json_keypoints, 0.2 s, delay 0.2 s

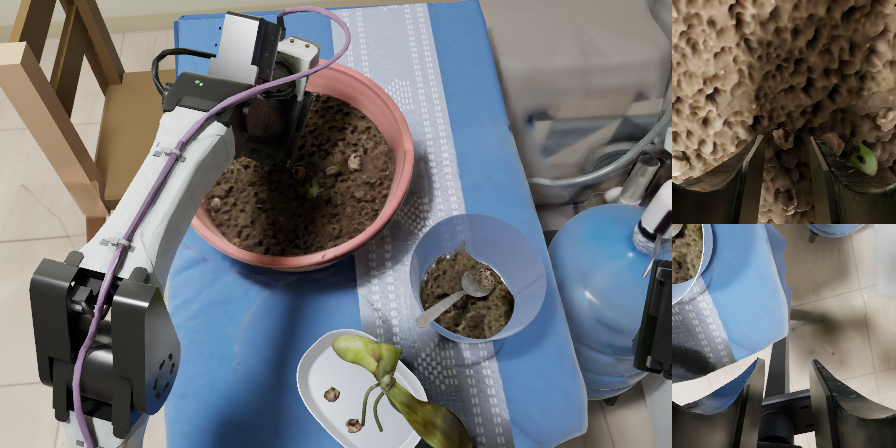R 193 -320 207, 47 -13 -87, -27 -96 0, 31. L 520 54 108, 47 -26 -84, -48 -88 0, 31. Camera 53 -2 824, 44 -2 -90, -8 -100 -2
{"right": {"points": [137.6, -303.8, 311.7, 200.4, -295.2, 206.7, 186.5, -344.2, 206.7]}, "left": {"points": [463.2, 85.2, 209.5, 507.4, 32.0, 108.2, 531.9, 76.7, 108.2]}}

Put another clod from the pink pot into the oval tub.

{"right": {"points": [137.7, -303.9, 311.8, 200.4, -295.3, 206.7, 186.6, -344.0, 206.7]}, "left": {"points": [464.5, 84.8, 198.9, 506.4, 32.9, 95.9, 530.5, 77.9, 95.7]}}
